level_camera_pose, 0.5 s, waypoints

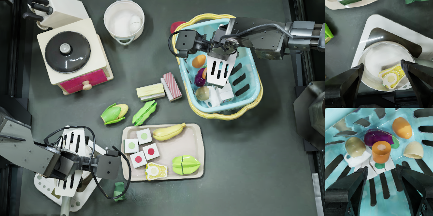R 138 800 297, -4 100 1, 25 0 97, 43. L -211 803 61, 2 100 8, -11 8 -99, 59. Camera 891, -1 97 23, 100 1 0
R534700324496600501525500597043 L447701265502600508489508401059

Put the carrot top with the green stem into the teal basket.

R534677325494600502525500597059
